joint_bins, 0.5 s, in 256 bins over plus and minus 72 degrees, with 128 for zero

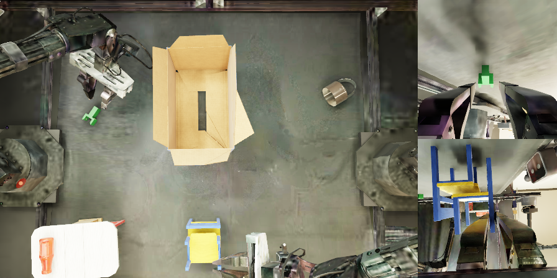R joints 39 11 32 80 -31 123, -215 -22 113, -3 84 -53, -100 -4 0, 7. L joints 46 17 23 -6 82 -8, 167 281 51, -46 31 -83, -54 -84 -1, 31. Camera -11 -10 848, 10 1 -99, 1 -100 -1

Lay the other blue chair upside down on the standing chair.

128 128 128 127 129 128 0 128 128 128 128 128 128 157
